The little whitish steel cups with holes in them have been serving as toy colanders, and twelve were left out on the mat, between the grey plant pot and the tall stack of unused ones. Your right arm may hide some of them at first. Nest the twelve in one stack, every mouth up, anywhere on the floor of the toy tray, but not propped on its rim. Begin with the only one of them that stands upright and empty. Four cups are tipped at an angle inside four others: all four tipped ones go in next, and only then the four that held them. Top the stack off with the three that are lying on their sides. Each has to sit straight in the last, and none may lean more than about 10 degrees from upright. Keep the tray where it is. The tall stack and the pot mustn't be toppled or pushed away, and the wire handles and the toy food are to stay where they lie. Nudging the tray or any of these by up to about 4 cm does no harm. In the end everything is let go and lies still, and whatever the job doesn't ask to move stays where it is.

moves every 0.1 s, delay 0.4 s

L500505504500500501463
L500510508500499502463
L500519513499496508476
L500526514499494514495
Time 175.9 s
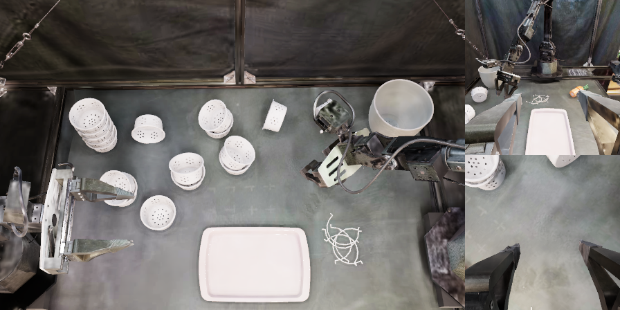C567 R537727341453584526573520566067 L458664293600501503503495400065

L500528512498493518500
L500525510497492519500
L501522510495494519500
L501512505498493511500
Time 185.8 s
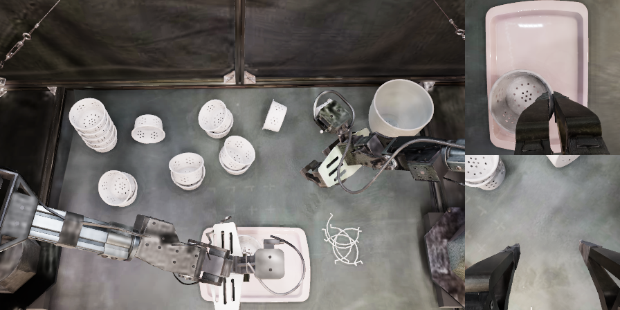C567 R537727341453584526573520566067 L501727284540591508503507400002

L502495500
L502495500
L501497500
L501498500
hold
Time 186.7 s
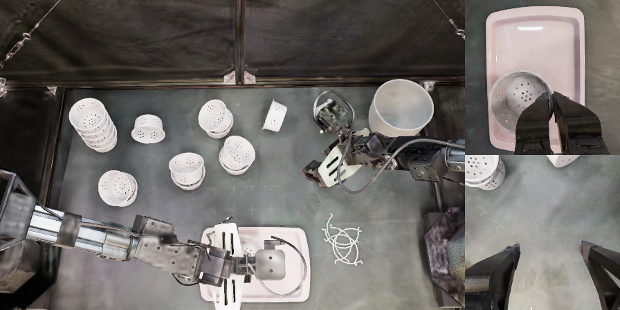C567 R537727341453584526573520566067 L502726284541591507503507400002

L498515495496500502500
L499519496496500502500
L497525500497500503500
L496522502498500503500
L495518504
L494515504500500503500
L494515505501500503500
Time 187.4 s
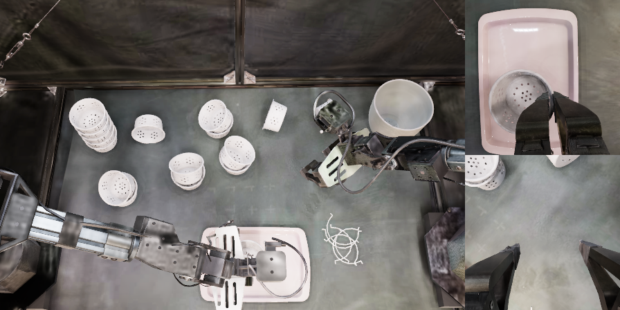C567 R537727341453584526573520566067 L503727281542591503503502400002

L494514505501500503528
L496510504501500502528
L497506502500500502519
L498504501
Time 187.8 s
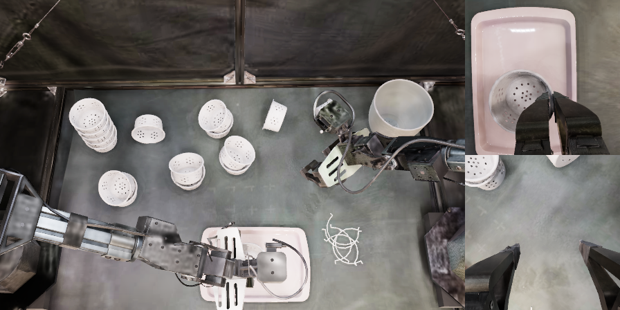C567 R537727341453584526573520566067 L503729281542591502503501400002

L499502500
hold
hold
L502491500
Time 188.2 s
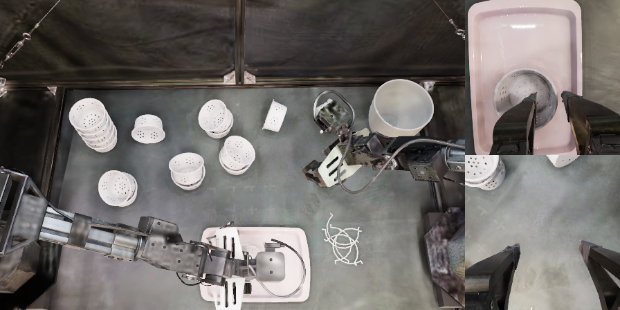C567 R537727341453584526573520566067 L502732282540591502503501400028

L503482500
L502472502
L501462504499499497500
L497459515497495497500
L492462525495492497500
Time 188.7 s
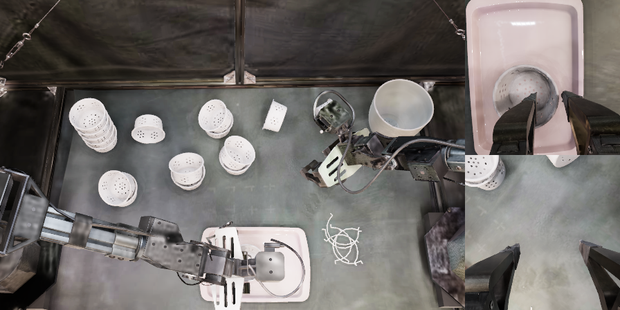C567 R537727341453584526573520566067 L501732282538592502503501400028

L492469526494492498500
L488475529493491499500
L485478530492489500500
L486480527492490500500
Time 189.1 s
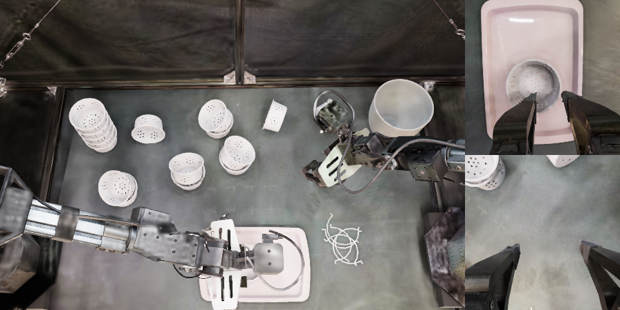C567 R537727341453584526573520566067 L499724285537593502505500400028

L485481530492489500500
L484482531491488500500
L488484524493491499500
L488485526493490499500
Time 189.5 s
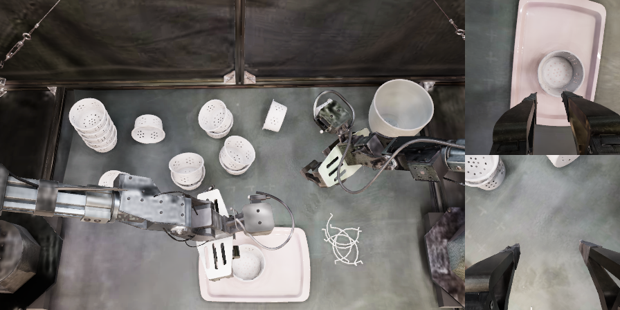C567 R537727341453584526573520566067 L495718295536593499517492402028

L486484526492490500500
L484484530491489500500
L484485533491488500500
L487485530492489500500
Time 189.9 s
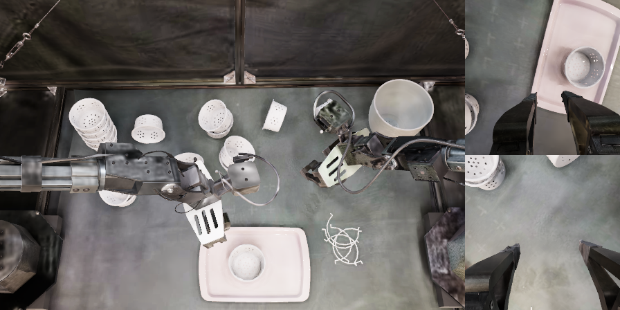C567 R537727341453584526573520566067 L489714306536593495529484406028

L488486527493490500500
L491485525494492499500
L492484526494492498500
L493485525494492498500
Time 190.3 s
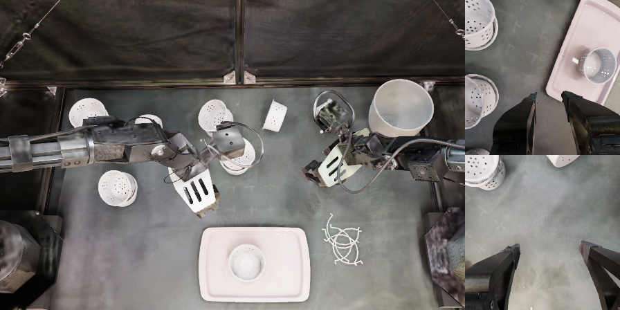C567 R537727341453584526573520566067 L483711316534593490542475413028

L493487524495492498500
L493489522496493499500
L494491521496495499500
L495494520497496499500
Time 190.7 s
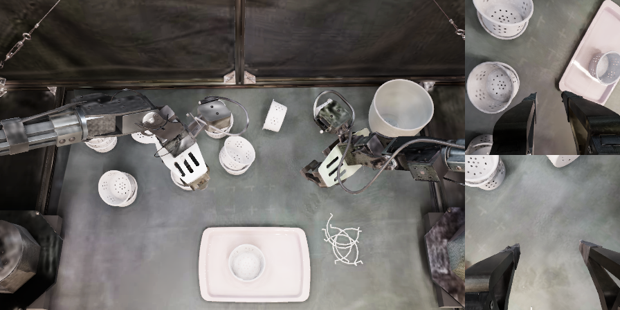C567 R537727341453584526573520566067 L478710325534593486552469421028

L496498518498497499500
L498500512
L501503507
L502505503
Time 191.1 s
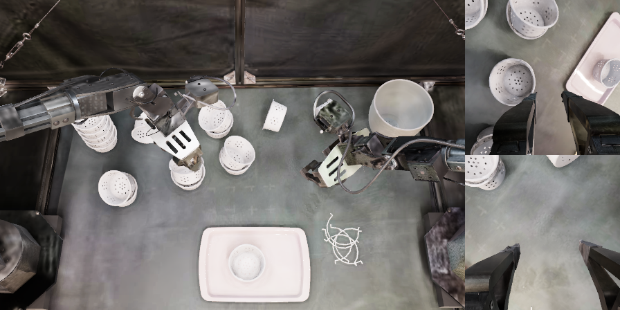C567 R537727341453584526573520566067 L474707333535592483558465427028

L503506502
L502506501
L501507499
L501508498
